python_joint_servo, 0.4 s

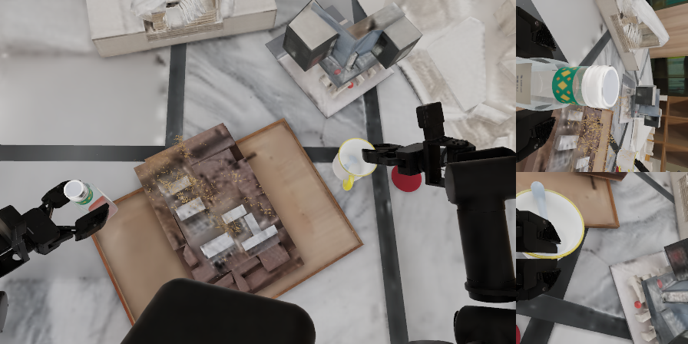R joints -15 -47 1 -97 -30 70 39, 487 -364 128, 43 42 -80, 39 -88 -26, 7. L joints 34 34 23 -114 22 10 -49, 364 301 154, 66 -63 -41, -69 -72 0, 57. Camera 146 -4 1020, 30 -7 -95, -2 -100 7
right.servo_j([-0.270, -0.822, 0.026, -1.692, -0.532, 1.214, 0.682])
right.gripper.move(0.007)
left.servo_j([0.591, 0.589, 0.401, -1.990, 0.391, 0.170, -0.855])
left.gripper.move(0.057)

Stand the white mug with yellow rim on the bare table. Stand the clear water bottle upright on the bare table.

right.servo_j([-0.357, -0.815, 0.056, -1.553, -0.503, 1.182, 0.694])
right.gripper.move(0.000)
left.servo_j([0.420, 0.625, 0.358, -1.860, 0.410, 0.224, -0.834])
left.gripper.move(0.016)
